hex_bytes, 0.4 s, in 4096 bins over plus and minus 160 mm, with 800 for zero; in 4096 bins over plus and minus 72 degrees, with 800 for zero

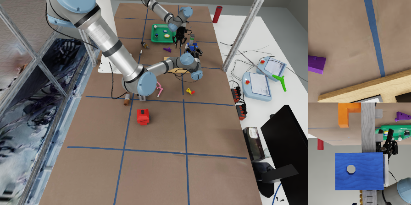R 301 759 1049, 2 0 100, -100 1 2, 43. L 235 914 1253, -10 81 -58, 94 -12 -33, 35. Camera 1005, 1 82 57, 100 -1 0

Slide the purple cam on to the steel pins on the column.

8008008008008008008278C44F872D8BCA1E8BF997
